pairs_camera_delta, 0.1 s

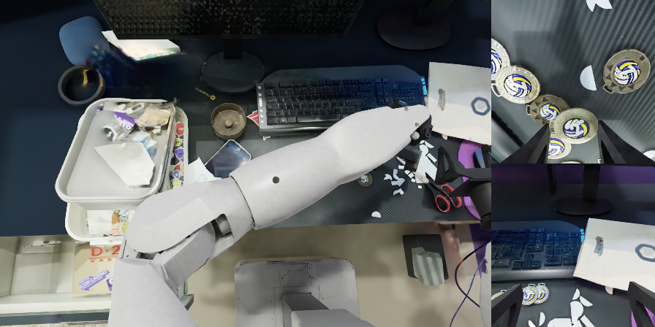R 457 -26 615, -4 -84 54, 100 -2 4, 89. L 272 -22 718, -3 23 97, -39 90 -22, 40. Camera 714, 3 -23 -97

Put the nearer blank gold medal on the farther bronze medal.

R: position x=+0 y=+1 z=+2 | L: position x=+4 y=-11 z=-3 rotation rx=-0.1 ry=+0.2 rz=+0.1 grip=-4
